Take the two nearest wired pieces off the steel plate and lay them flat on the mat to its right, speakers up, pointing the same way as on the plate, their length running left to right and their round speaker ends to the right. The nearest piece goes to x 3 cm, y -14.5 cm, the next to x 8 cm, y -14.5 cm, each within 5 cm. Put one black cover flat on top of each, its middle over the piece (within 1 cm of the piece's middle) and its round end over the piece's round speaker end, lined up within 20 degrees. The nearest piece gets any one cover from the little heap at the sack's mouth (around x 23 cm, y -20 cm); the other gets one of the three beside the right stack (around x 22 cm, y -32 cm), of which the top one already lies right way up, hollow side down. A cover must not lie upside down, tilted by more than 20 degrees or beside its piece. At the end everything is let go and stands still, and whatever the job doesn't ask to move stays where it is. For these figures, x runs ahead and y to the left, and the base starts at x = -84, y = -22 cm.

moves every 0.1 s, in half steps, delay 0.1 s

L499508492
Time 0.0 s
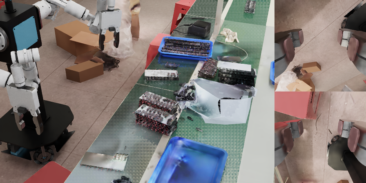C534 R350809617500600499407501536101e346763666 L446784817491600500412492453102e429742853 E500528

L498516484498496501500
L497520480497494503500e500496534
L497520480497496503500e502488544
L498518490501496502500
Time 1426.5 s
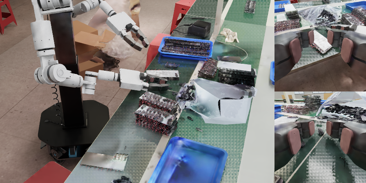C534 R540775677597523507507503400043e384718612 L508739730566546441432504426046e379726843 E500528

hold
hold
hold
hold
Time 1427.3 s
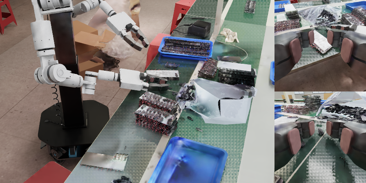C534 R540775677597523507507503400042e384718612 L508739730566546441432504426046e379726843 E500528

hold
hold
hold
hold
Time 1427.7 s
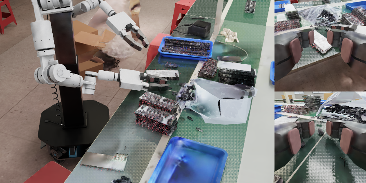C534 R540775677597523507507503400042e384718612 L508739730566546441432504426046e379726843 E500528

hold
hold
hold
hold
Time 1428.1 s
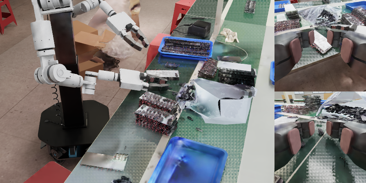C534 R540775678597523507507503400042e384718612 L508739730566546441432504426045e379726843 E500528

hold
hold
hold
hold
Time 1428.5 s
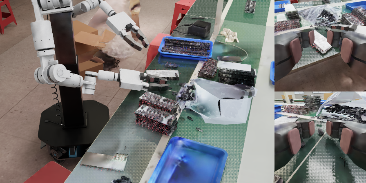C534 R540775678597523507507503400042e384718612 L508739730566546441432504426045e379726843 E500528

hold
hold
hold
hold
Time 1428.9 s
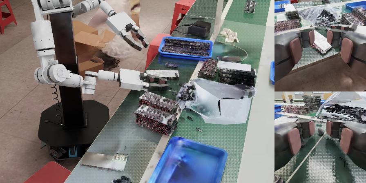C534 R540775678597523507507503400042e384718612 L508739730566546441432504426045e379726843 E500528

hold
hold
hold
hold
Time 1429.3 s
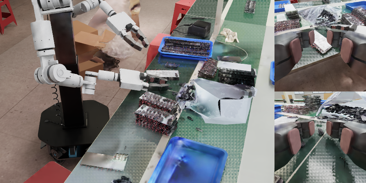C534 R540775678597523507507503400042e384718612 L508739730566546441432504426045e379726843 E500528

hold
hold
hold
hold
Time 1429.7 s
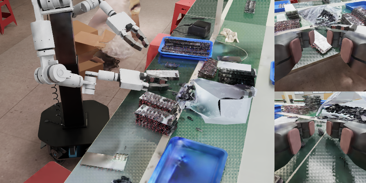C534 R540775678597523507507503400042e384718612 L508739730566546441432504426045e379726843 E500528

hold
hold
hold
hold
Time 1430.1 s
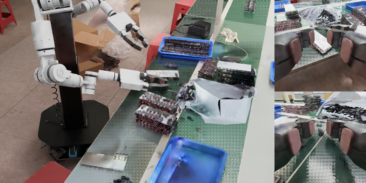C534 R540775678597523507507503400042e384718612 L508739730566546441432504426046e379726843 E500528

hold
hold
hold
hold
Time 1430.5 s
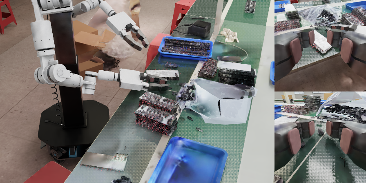C534 R540775678597523507507503400042e384718612 L508739730566546441432504426046e379726843 E500528

hold
hold
hold
hold
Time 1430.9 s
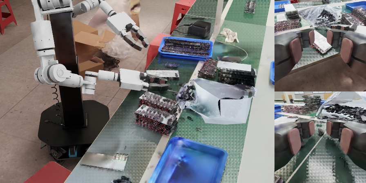C534 R540775678597523507507503400042e384718612 L508739730566546441432504426046e379726843 E500528

hold
hold
hold
hold
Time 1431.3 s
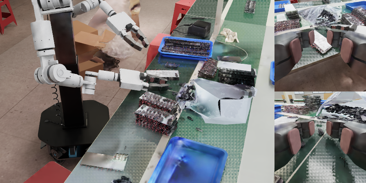C534 R540775678597523507507503400042e384718612 L508739730566546441432504426046e379726843 E500528

hold
hold
hold
hold
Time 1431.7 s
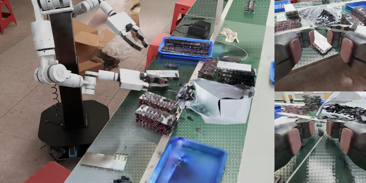C534 R540775678597523507507503400042e384718612 L508739730566546441432504426047e379726843 E500528

hold
hold
hold
hold
